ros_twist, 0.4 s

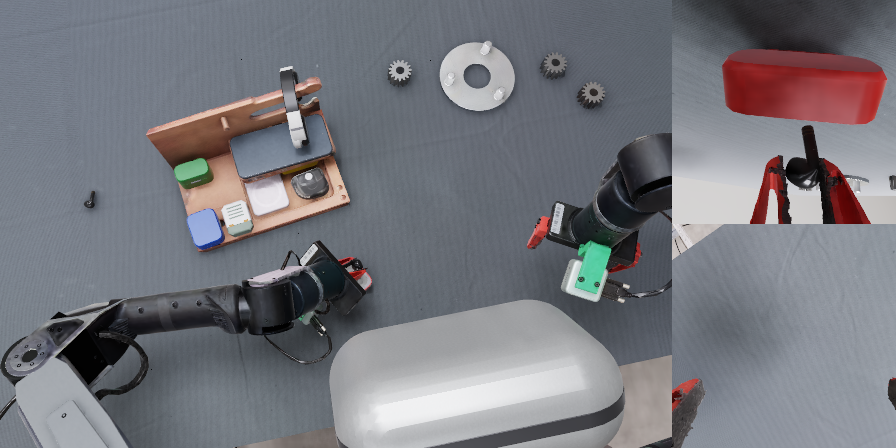R 256 -263 204, -16 9 -98, 52 86 0, 98. L 327 17 68, 25 -57 -78, 88 48 -7, 17. Camera 165 84 1024, 24 -5 -97, -21 -98 0

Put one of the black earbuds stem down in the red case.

right_twist: {linear: {x: 0.000, y: 0.000, z: 0.000}, angular: {x: 0.00, y: 0.00, z: 0.00}}
right_gripper: {position: 0.099}
left_twist: {linear: {x: 0.001, y: 0.002, z: -0.007}, angular: {x: 0.00, y: 0.00, z: 0.00}}
left_gripper: {position: 0.000}
